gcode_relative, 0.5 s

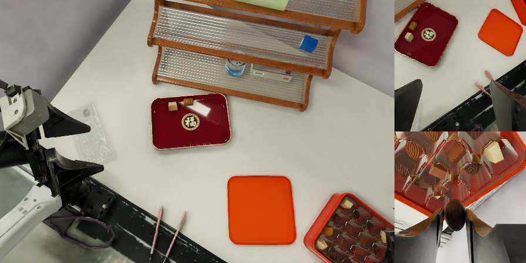R 264 -460 109, 10 7 -99, 58 -81 0, 26. L 135 213 319, 71 -56 -44, -50 -83 24, 86. Camera 150 -2 761, 23 14 -96, 51 -86 0

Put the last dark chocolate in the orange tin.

T1 G91 G1 X0.6 Y0.6 Z-0.2 A0.0 B-0.1 C0.2 S19.5
